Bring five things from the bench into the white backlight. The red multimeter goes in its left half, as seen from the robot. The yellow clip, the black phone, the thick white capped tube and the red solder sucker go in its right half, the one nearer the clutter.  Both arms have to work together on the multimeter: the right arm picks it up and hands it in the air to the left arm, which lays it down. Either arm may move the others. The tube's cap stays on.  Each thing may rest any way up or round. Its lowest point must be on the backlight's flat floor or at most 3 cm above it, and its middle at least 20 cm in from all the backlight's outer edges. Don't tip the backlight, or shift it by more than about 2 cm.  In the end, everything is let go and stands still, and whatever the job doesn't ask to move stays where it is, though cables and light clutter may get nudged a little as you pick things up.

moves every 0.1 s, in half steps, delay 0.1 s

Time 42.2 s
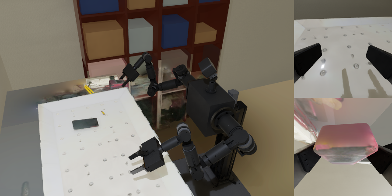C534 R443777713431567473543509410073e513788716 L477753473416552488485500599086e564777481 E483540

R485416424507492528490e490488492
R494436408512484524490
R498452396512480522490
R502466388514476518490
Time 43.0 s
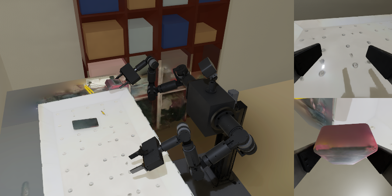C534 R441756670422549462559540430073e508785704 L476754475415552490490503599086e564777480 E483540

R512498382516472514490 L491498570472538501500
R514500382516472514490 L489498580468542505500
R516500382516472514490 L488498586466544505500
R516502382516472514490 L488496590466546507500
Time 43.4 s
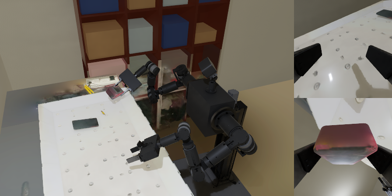C534 R444756644426546451567555450073e507786696 L474753491413550503519526595086e565777479 E483540

R516502382514474514490e501504442 L488496590466546509500
R516502382514474516490e503506436 L488496590466544511500
R518502380514472516490 L490496592466544513500
R520502382512474516490 L492496596468544515500
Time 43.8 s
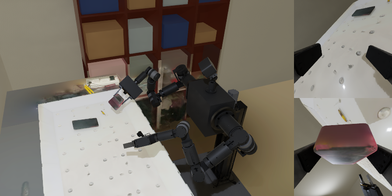C534 R448757618432544441568568472073e507787685 L472752511414546521546553572086e565776477 E483540

R520502382512474518490 L492496596470546517500
R520504382512474518490e511502440 L492496596470546519500
R520504384512476518490e513500436 L492494598472544521500
R520502388510478518490 L494496592476540522500
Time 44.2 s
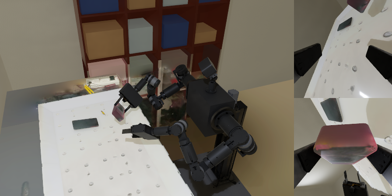C534 R452758592439541432561579493073e508786675 L470752532418542540556574537086e564774477 E483540

R518502398510478518490 L496496584478538522500
R513502422508484514490 L497496566482530518500
R511500442504488510490 L499496548488522512500
R507498470502494504490 L500498524494510506500
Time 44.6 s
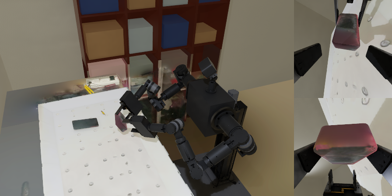C534 R455759573444539427551586507073e509784667 L469751548425538554550586510086e562772478 E483540

R502498494 L500500506
hold
hold
hold
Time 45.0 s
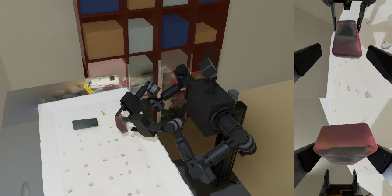C534 R455759571445539426550586508073e509784666 L468751550425538555549587507086e562772479 E483540

L494504506
L486510512502502498500
L480516518
L474520524
L472518523
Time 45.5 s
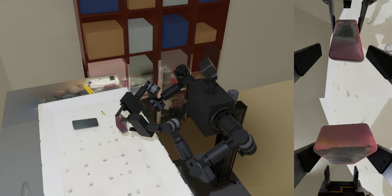C534 R455759571445539426550586508073e509784666 L465754553426537556550586508086e561772481 E483540

L472516523502500500500
L474514524
L476512522
L482510516e494484500
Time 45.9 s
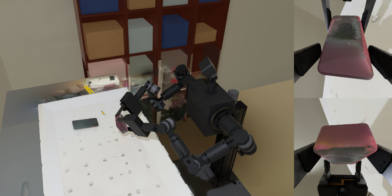C534 R455759571445539426550586508073e509784666 L459758558426537556550586509086e560772486 E483540

L486506512e496484492
L492502506500500500460
L498498502500500500460
L500498500500500500460
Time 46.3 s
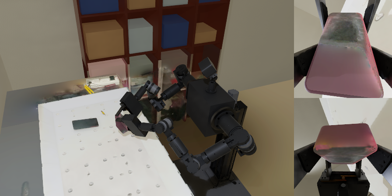C534 R455759571445539426551586508073e509784666 L456759560426537557550586508079e559770486 E483540

L500500500500500500460
L500500500500500500460
hold
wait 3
R500500500500500500514
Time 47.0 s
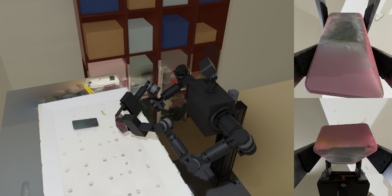C534 R455759571445539426551586508073e509784666 L456759560426537557550586508079e559770486 E483540

R500500500500500500514
R500500500500500500507
hold
hold
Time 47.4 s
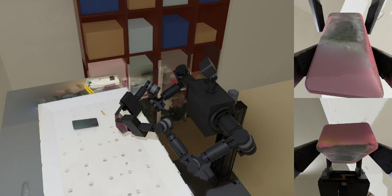C534 R455759571445539426550586508087e509784666 L456760560426538556550586508079e559770486 E483540

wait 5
R508494510
R514488518
R521484534 L502500490
R527480546498500498500 L504500478
R523478564494504494500 L505500458500496494490
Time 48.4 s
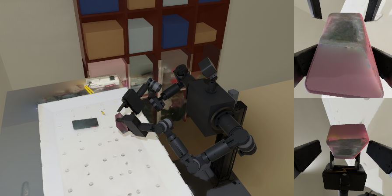C534 R459755576445538426550586507087e509784668 L457759559427538557550586508079e559770485 E483540

R517478582492508492500 L505502440500490488490
R502486596488512486500 L505502424504480480490
R490490606484514480500e506520520 L504504412506472474490
R476496612482516478493e508520516 L500504408511466472490
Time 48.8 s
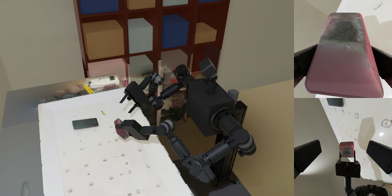C534 R461751595443537427558582496087e508786674 L458760545426546549559579516079e560768480 E483540

R468500611480520476493 L500504408515458470490
R464504611478522476492 L500502412517456472490
R460506611478522476493 L500502418518454476490
R458508611478522474493 L499502420520452480490e496498514
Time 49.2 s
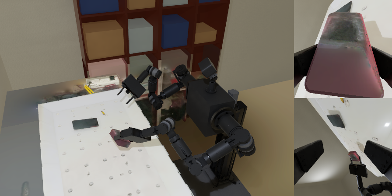C534 R454752619439537430569567475077e509790680 L458762525424557531565561546079e560764478 E483540

R458508611476522476494 L499502422520452484490e494500516
R458510609476524476492 L501504426520452484490
R458510609476524474494 L503502424520452486490
R456512609476524476493 L503502424522452490490
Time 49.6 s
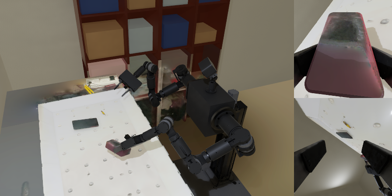C534 R445754644434537434574546452067e509791688 L459763507424564511547543577079e559763479 E483540

R456514609478526476494 L503506424522450492490
R458518609478524476492 L503508426520448494490
R460518609478524476493e503494558 L503510426520450494490
R460522609480524476494e507492564 L503512426520450496490
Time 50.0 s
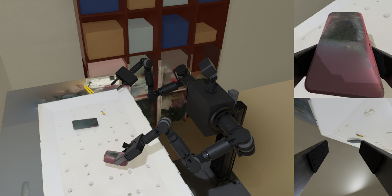C534 R436758667430540441570522432057e508790697 L459764491427567493515526595079e558762481 E483540

R460526609482524478500 L503514428520448498490
R462534605486522480500 L501520430520448502490
R462542603490520480500 L501524430518450504490
R464552599498516480500e517486562 L499530440516458502490
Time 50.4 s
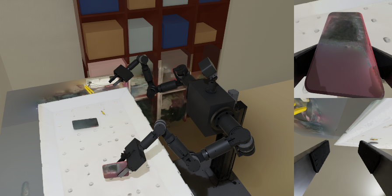C534 R427765690428545448560502420053e509788708 L460768475433570475475510596079e558762483 E483540

R466560593504512482500e521486566 L495536448514464502490
R466574587508508482500 L493534464508476502490
R466580577512506482500 L492530478504486502490
R469580561512504484500 L494522488502492502490
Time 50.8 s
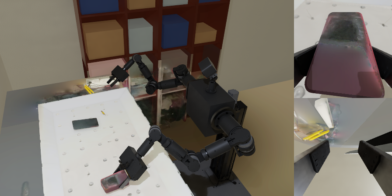C534 R419780710431557455553497415053e512785719 L459776465438571466453502588079e558764484 E483540

R469582549512500486500e507484528 L496516494
R475564532510500490500e508486524 L496506498
R482548520506500494500 Le502494488
R490526508 Le502494488
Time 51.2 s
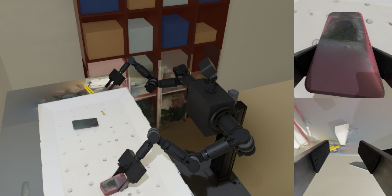C534 R413796719437567461552500415053e513781723 L458779464439571465451501587079e558765484 E483540

R498506504
hold
hold
hold
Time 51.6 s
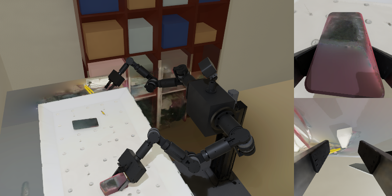C534 R413798720437567461552500415053e513781724 L458778464439571465451501587079e558764483 E483540

L500500500500500500514
L500500502500502500508
hold
hold
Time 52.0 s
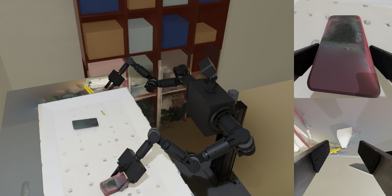C534 R413798720437567461552500415053e513781724 L458778464438571465451500587088e558764483 E483540

hold
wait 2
L508490504
L516482508
L524466510498500502500
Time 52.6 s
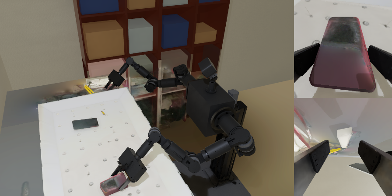C534 R412798720437567461552500415053e513781724 L459776465438570466452500588087e558764483 E483540

L528450513498500504500
L528440511496500508500
L526434506494500510500
L518444504496500508500
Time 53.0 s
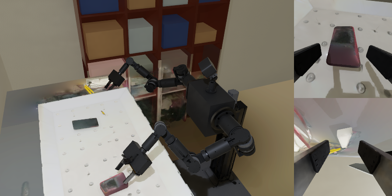C534 R413798720437567461552500415053e513781724 L465765468435567464452500588087e558764482 E483540

L512454502496500508500
L506476500496500506500
L502494500
hold
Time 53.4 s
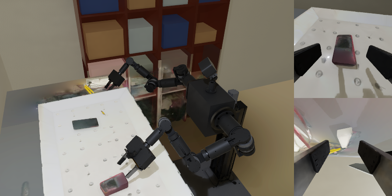C534 R413798720437567461552500415053e513781724 L467757468431562462452500588087e558762482 E483540

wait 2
R494506494
R488512490
R480518488
R476522484500498500500
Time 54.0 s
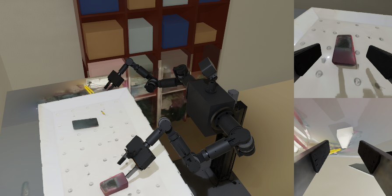C534 R411799719437567461552500415053e512781723 L467757468431562462452500588087e558762482 E483540

R476522484e496490500
R476522484e498490502
R478520486
R482518490
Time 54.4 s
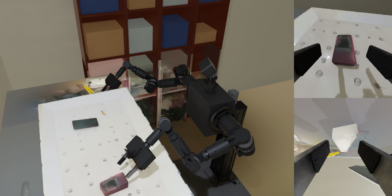C534 R405805715437567461553500415053e511780722 L467757468431562462452500588087e558762482 E483540

R488512492
R492510494
R494504496500500500495
R498500498500500500495
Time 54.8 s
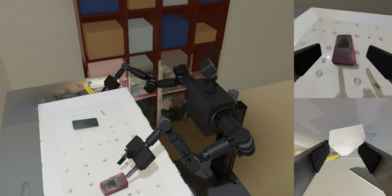C534 R403807714437567461553500415052e510780721 L467757468431562462452500588087e558762482 E483540

R500498500500500500493
R500500500500500500493
R500500500500500500493
R500500502500500500493
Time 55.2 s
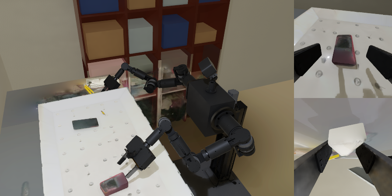C534 R403807714437567461553500415043e510780721 L467757468431562462452500588087e558762482 E483540

R500500500500500500493
R500500500500500500493
R500498500500500500493
R500498500500500500493
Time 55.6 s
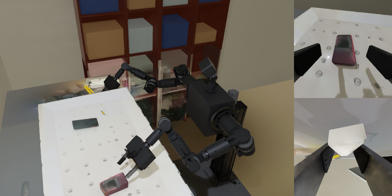C534 R403807714437567461553500415034e510780721 L467757468431562462452500588087e558762482 E483540

R500500500500500500495
R500500500500500500495
R500500500500500500506
hold
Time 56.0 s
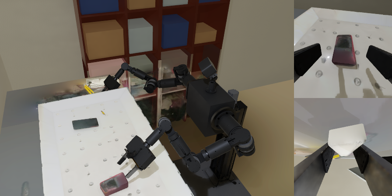C534 R403807714437567461553500415034e510780721 L467757468431562462452500588087e558762482 E483540

hold
hold
R502488502
R506478502
R508458500500500502500
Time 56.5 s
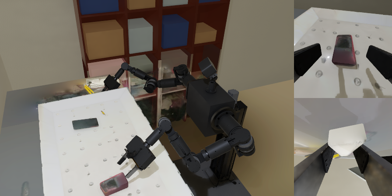C534 R403806713437567461553500415034e510779721 L467757468431562462452500588087e558762482 E483540

R510440496498500504500
R514424484498502510500
R517414472498504514500e514512512
R517410454498504516500e514514506
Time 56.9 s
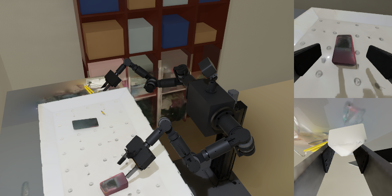C534 R405791711433563461552502414034e510779721 L467757468431562462452500588087e558762482 E483540

R517410440498502518500
R515416428498500518500
R515422420498500518500
R520436410498500514500
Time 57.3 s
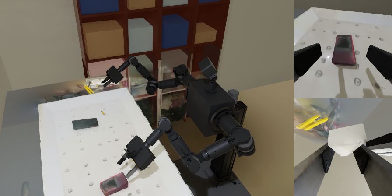C534 R409772698424552461549506413034e511782719 L467757468431562462452500588087e558762482 E483540

R522446404498500512500
R522460398500500508500
R524472392500498506500
R526482388498498504500e489506456
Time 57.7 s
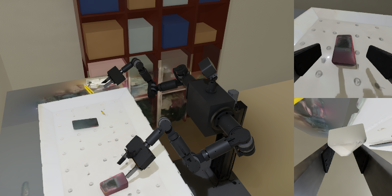C534 R414762677420546461548509413034e509784711 L467757468431562462452500588087e558762482 E483540

R526492388
R528500388500500496500
R528502388498502496500
R528506386498502496500
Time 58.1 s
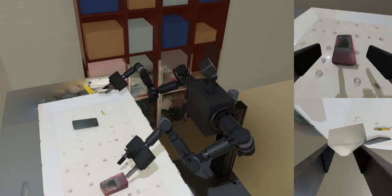C534 R420761652421546460548507413034e507785699 L467757468431562462452500588087e558762482 E483540

R528510386498502492500
R528512388498502490500e498494408
R526516390500502490500e504494404
R524526390502502488500
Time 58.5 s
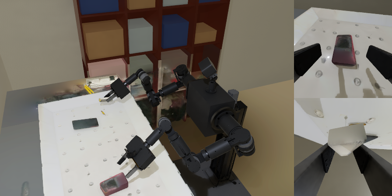C534 R425763628423550461546503411034e506784682 L467757468431562462452500588087e558762482 E483540

R520532396502504486500
R512538414504504486500
R505542430504502486500
R501540454504502490500
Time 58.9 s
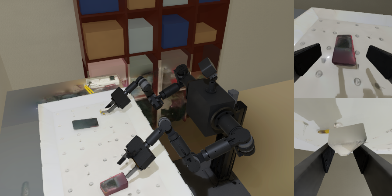C534 R429772608428560465544500410034e507781668 L467757468431562462452500588087e558762482 E483540

R497534472504500494500
R494524486
R496514494
R498506498
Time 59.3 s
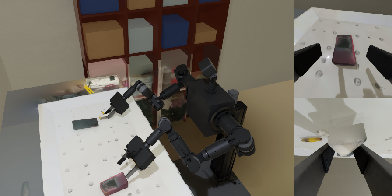C534 R428778602430563466544500410034e508780664 L467757468431562462452500588087e558762482 E483540

hold
hold
hold
R500500500500500500515
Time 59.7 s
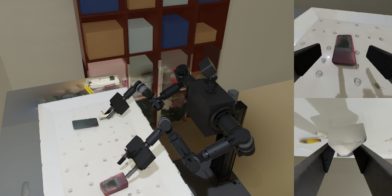C534 R428778602430563466544500410034e508780664 L467757468431562462452500588087e558762482 E483540

R500500500500500500515
hold
hold
hold
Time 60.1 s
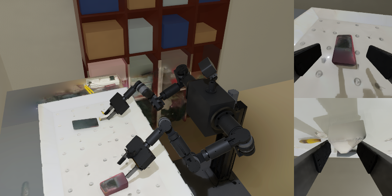C534 R428778602430563466544500410048e508780664 L467757468431562462452500588087e558762482 E483540

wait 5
R506486504
R512472510498500502500
R514458526496498506500
R515450542496496508500
R511450568494496514500
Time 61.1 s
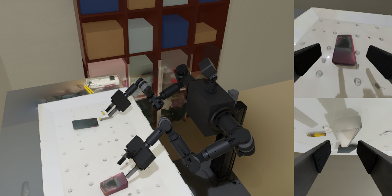C534 R430772606429560464545500411048e507781666 L467757468431562462452500588087e558762482 E483540

R508454588494494518500
R500470604498492514500
R494480612500492514500
R492488618500494512495e511530564
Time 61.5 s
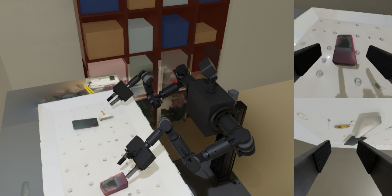C534 R431763625424550458550503413048e506785679 L467757468431562462452500588087e558762482 E483540

R490492618502494508495e511522560
R490496618502496506500
R490500618502496504500
R490504618502498502495
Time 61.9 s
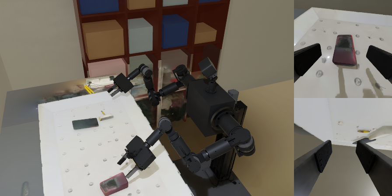C534 R429761651423546455553507416045e508789693 L467757468431562462452500588087e558762482 E483540

R490504618500502500495
R490508618500502496495
R490512618502502494500
R490514618502506494500
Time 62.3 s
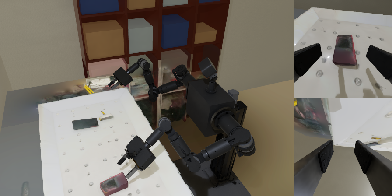C534 R427763677424548456553508416038e511789707 L467757468431562462452500588087e558762482 E483540

R490518616502506492500
R492524616502506490500
R492528616504510488500
R492534614504510488500
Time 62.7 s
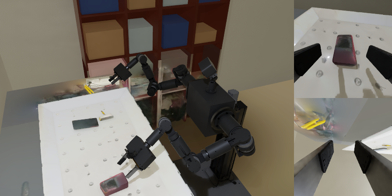C534 R425768702425554461550506413038e513785719 L467757468431562462452500588087e558762482 E483540

R492536612504510488500e525476559
R492538612504512488500e525474559
R492542612504512486500
R490550606502514486500
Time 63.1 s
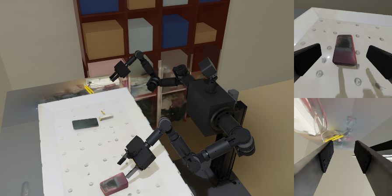C534 R423777727428563469543504410038e517780730 L467757468431562462452500588087e558762482 E483540

R488554602502514488500
R488558588500512488500
R487558574498510488500e508472524
R489550550500506490500e508476520
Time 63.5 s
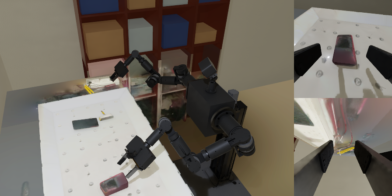C534 R420790747432570476535501406038e518776735 L467757468431562462452500588087e558762482 E483540

R491538534500506492500
R494520516
hold
hold
